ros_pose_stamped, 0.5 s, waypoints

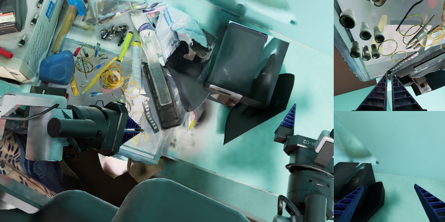R 436 -218 193, 95 15 -26, 15 -99 -1, 103. L 254 145 94, 33 -39 -86, 94 16 29, 10. Camera 129 7 1084, 19 9 -98, 41 -91 0
right_pose: {position: {x: 0.4357, y: -0.2183, z: 0.1933}, orientation: {x: -0.793, y: -0.055, z: -0.605, w: 0.052}}
right_gripper: {position: 0.1034}
left_pose: {position: {x: 0.2542, y: 0.1447, z: 0.0940}, orientation: {x: 0.648, y: 0.714, z: -0.034, w: 0.263}}
left_gripper: {position: 0.0099}

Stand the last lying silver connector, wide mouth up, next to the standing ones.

left_pose: {position: {x: 0.2406, y: 0.1705, z: 0.1011}, orientation: {x: 0.765, y: 0.515, z: 0.111, w: 0.371}}
left_gripper: {position: 0.0000}
